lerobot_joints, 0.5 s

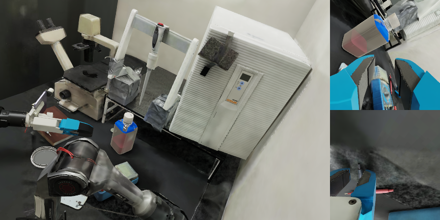R joints -64 92 -51 29 52 -157, 252 -497 18, 43 6 -90, -44 88 -16, 27. L joints -29 100 -34 21 -58 67, 376 -100 137, 60 -79 -11, -33 -37 87, 33. Camera -220 -494 806, 81 19 -56, 39 -88 28
{"right_j1.pos": -64.4, "right_j2.pos": 92.1, "right_j3.pos": -51.5, "right_j4.pos": 28.9, "right_j5.pos": 51.7, "right_j6.pos": -157.2, "right_grip.pos": 17, "left_j1.pos": -29.2, "left_j2.pos": 100.1, "left_j3.pos": -33.5, "left_j4.pos": 20.8, "left_j5.pos": -57.6, "left_j6.pos": 67.2, "left_grip.pos": 21}

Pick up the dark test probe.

{"right_j1.pos": -64.0, "right_j2.pos": 91.7, "right_j3.pos": -51.0, "right_j4.pos": 28.3, "right_j5.pos": 51.5, "right_j6.pos": -156.4, "right_grip.pos": 0, "left_j1.pos": -29.3, "left_j2.pos": 100.1, "left_j3.pos": -33.6, "left_j4.pos": 20.8, "left_j5.pos": -57.5, "left_j6.pos": 67.1, "left_grip.pos": 21}
